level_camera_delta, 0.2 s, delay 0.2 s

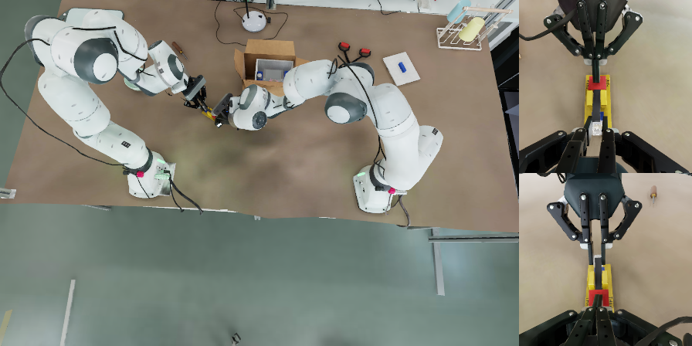R -199 1173 603, -59 69 41, 57 0 82, 0. L -268 1166 645, 37 89 -28, -58 -1 -81, 17. Camera 1201, 1 97 26, 100 -1 0

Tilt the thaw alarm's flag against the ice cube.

R503504499499500499500 L508509495502498500483
